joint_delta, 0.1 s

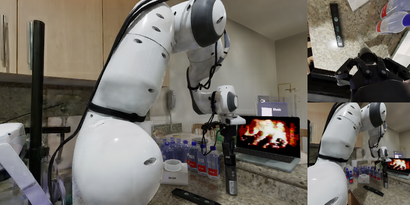R joints -12 20 21 -110 -11 129 94, 614 82 154, 0 -1 -100, 98 21 0, 51. Camera -100 -254 406, 62 78 4, 78 -62 -3

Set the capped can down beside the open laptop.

R499500501501501499496460
